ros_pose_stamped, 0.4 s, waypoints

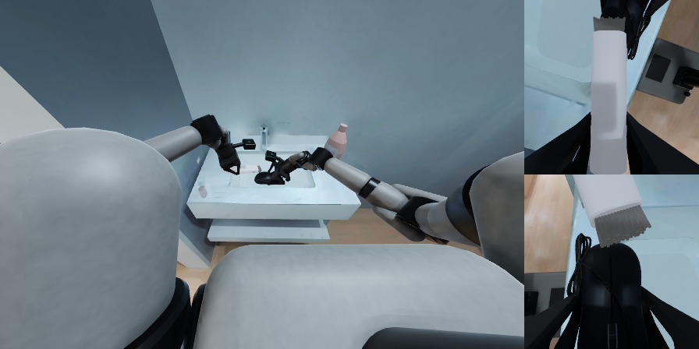R 515 27 82, 2 71 -71, 100 -4 -1, 58. L 492 165 157, 8 -25 -97, -95 -32 0, 33. Base. Camera 64 62 569, 70 0 -72, 0 -100 0
right_pose: {position: {x: 0.5148, y: 0.0274, z: 0.0818}, orientation: {x: -0.668, y: -0.638, z: -0.272, w: 0.270}}
right_gripper: {position: 0.0584}
left_pose: {position: {x: 0.4925, y: 0.1651, z: 0.1572}, orientation: {x: 0.804, y: -0.580, z: 0.106, w: 0.076}}
left_gripper: {position: 0.0335}
base: {forward: 0.0000, left: 0.0000, turn_left: 0.000}

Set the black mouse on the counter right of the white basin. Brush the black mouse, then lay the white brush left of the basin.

right_pose: {position: {x: 0.5150, y: 0.0274, z: 0.0820}, orientation: {x: -0.668, y: -0.638, z: -0.272, w: 0.270}}
right_gripper: {position: 0.0177}
left_pose: {position: {x: 0.4888, y: 0.1629, z: 0.1501}, orientation: {x: 0.804, y: -0.580, z: 0.106, w: 0.078}}
left_gripper: {position: 0.0000}
base: {forward: -0.0001, left: -0.0002, turn_left: 0.000}
